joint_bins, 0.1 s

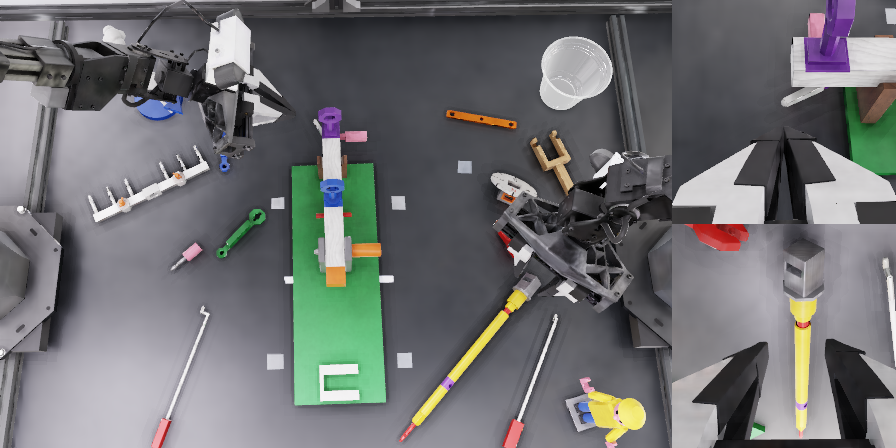R joints -9 -18 58 16 44 114, -16 -238 77, -19 16 -97, -68 -73 1, 31. L joints 43 16 38 -105 35 134, 219 69 68, 2 -82 -58, -100 -3 1, 0. Camera -156 -7 800, 29 1 -96, -1 -100 -1

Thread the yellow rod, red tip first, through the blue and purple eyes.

128 127 129 128 127 128 132 128 128 128 128 128 128 0
